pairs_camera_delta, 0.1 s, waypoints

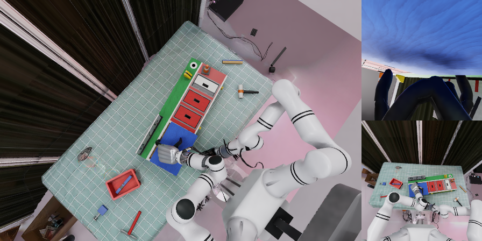R 62 186 1014, -100 2 1, 1 15 99, 37, tips -23 90 124, -43 119 151, -31 77 82, -45 76 74, -65 69 67. L -48 94 1010, 8 -70 70, -97 9 20, 94, tips 27 74 137, 41 157 146, 39 79 96, 49 70 65, 58 73 48. Camera 1123, -1 -15 -99

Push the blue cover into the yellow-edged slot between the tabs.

R: position x=+0 y=+0 z=-1 grip=+5 thumb thumb_x=+1 thumb_y=+1 thumb_z=-2 index index_x=+0 index_y=-1 index_z=+0 | L: position x=+16 y=+7 z=+1 rotation rx=-0.9 ry=+0.3 rz=+0.4 grip=+5 thumb thumb_x=+0 thumb_y=+1 thumb_z=+0 index index_x=+0 index_y=-2 index_z=+0 ring ring_x=+0 ring_y=+0 ring_z=+0
